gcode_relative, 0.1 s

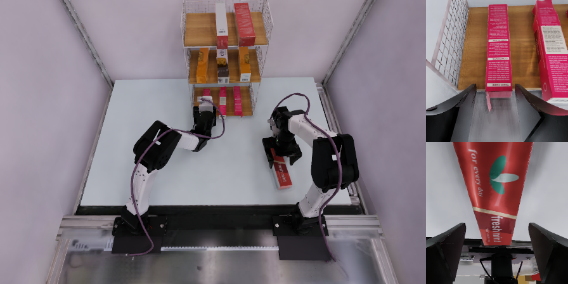R 245 -259 55, -6 -1 -100, 14 -99 1, 83. L 509 60 51, 97 1 -25, 1 -100 -3, 51. Camera -173 9 947, 50 1 -86, 0 -100 -2

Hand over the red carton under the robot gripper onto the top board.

T1 G91 G1 X0.2 Y0.1 Z-6.1 A-0.1 B-0.1 C0.1 S83.6
T2 G91 G1 X-26.5 Y-5.1 Z11.4 A-0.1 B-0.9 C-3.6 S58.1
